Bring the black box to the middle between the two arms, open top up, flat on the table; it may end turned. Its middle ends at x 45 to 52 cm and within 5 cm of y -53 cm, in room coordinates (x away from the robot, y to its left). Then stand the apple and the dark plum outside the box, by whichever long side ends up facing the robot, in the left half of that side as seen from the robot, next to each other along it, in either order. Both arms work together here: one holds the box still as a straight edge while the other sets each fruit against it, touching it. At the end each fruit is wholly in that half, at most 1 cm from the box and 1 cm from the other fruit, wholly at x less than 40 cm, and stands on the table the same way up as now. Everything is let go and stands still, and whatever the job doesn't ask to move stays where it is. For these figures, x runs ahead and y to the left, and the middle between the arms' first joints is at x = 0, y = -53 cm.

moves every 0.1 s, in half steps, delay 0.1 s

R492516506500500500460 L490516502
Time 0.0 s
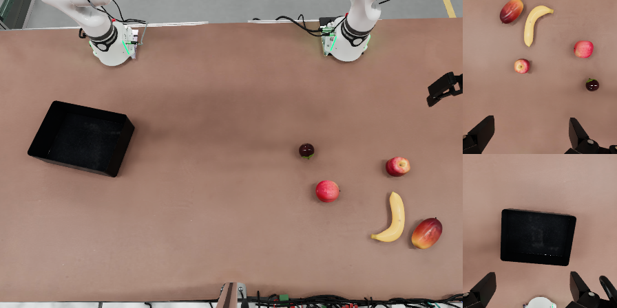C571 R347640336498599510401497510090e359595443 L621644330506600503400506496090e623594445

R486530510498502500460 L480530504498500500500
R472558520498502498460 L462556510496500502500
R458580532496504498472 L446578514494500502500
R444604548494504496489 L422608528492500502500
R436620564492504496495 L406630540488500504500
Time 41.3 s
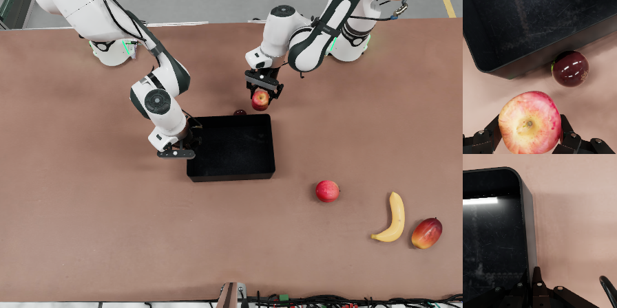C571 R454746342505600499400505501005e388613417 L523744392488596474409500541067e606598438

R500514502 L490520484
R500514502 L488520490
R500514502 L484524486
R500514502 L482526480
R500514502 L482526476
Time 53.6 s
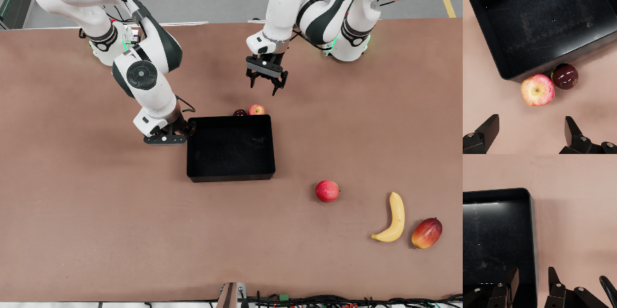C571 R452719343505600499400505500040e381603429 L524725391489596474408500540081e608593465

R506504494
R506504494
R504504494
R504504496
hold
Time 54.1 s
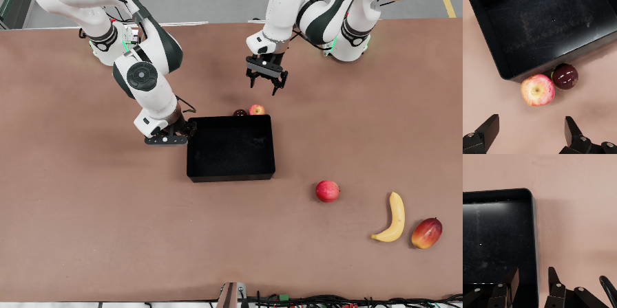C571 R453719342505600500400505500040e381604429 L524725391489596474409500540081e608593465

hold
hold
hold
hold
hold
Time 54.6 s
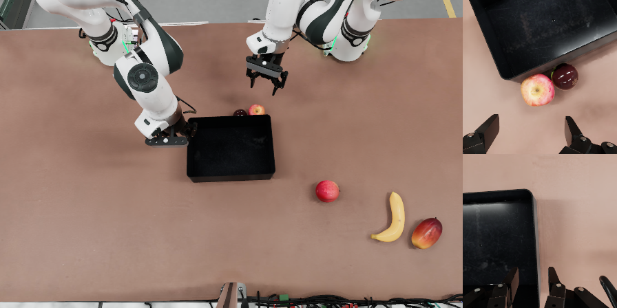C571 R453720342505600500400505500040e382604428 L524725391489596474409500540081e608593465

hold
hold
hold
hold
hold
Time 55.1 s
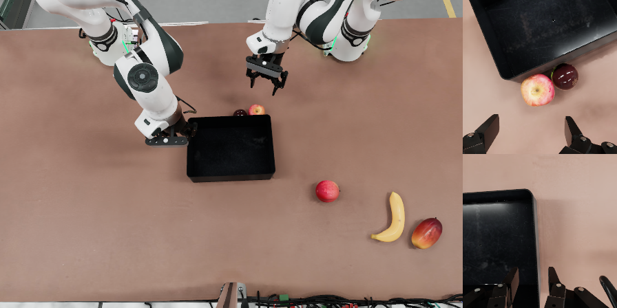C571 R453720342505600500400505500040e382604428 L524725391489596474409500540081e608593465

hold
hold
hold
hold
hold
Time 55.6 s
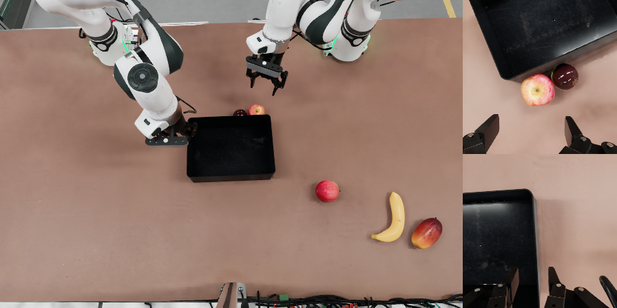C571 R453720342505600500400505500040e382604428 L524725391489596474409500540081e608593465

done
